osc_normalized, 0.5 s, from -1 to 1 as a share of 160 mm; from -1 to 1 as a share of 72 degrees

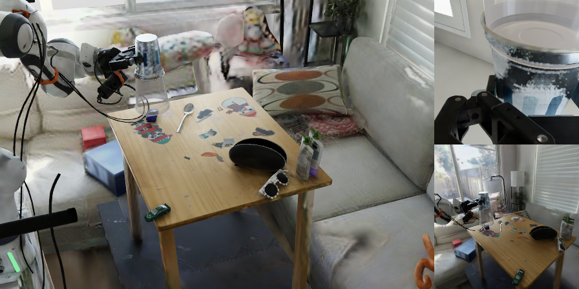R 531 215 229, 67 -68 29, 71 70 0, 78. Camera 71 -1202 875, 37 75 -56, 90 -44 0

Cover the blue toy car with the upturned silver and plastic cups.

[0.002, 0.007, -0.178, 0.000, 0.000, 0.000, -0.76]
